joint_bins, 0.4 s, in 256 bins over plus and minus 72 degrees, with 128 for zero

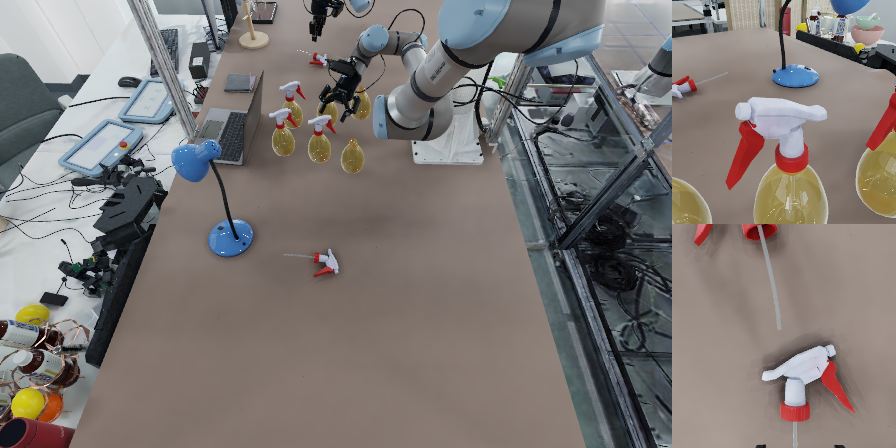R joints 60 -88 100 -70 120 -116, 521 -556 115, 15 -4 -99, 36 93 2, 49. L joints -16 -163 -63 -43 -63 -146, 433 26 128, 43 73 -53, 86 -51 0, 88. Camera 368 1117 1009, 3 -58 -82, -100 -3 -1

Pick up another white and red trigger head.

124 130 119 137 126 131 143 128 128 128 128 128 128 255
